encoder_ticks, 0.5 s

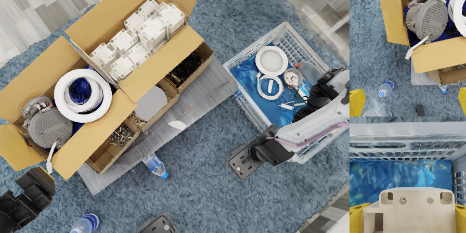R joints -84 117 43 -20 30 98, -57 -483 169, -51 2 -86, 2 100 1, 74. L joints 12 77 99 -84 5 12, 276 275 560, 47 1 -88, -1 -100 -2, 94. Camera 148 -3 996, 15 -11 -98, -61 -79 0
1094,3385,2535,1816,2394,3167,74,2187,2928,3169,1096,2104,2179,94

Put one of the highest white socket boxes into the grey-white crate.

1092,3595,2532,2025,2416,3174,33,2187,2928,3169,1096,2104,2179,94
